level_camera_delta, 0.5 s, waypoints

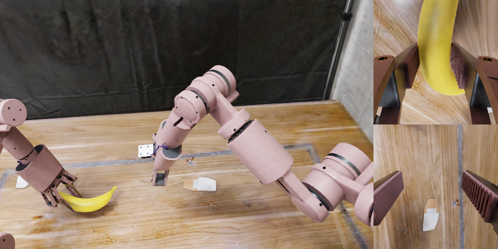R -97 592 527, -29 87 39, -4 -42 91, 66. L -334 712 509, 31 95 -1, 37 -11 92, 32. Camera 768, -2 65 76, 100 2 0

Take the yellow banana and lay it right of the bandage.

R500499501500500500501 L659412560549540508468
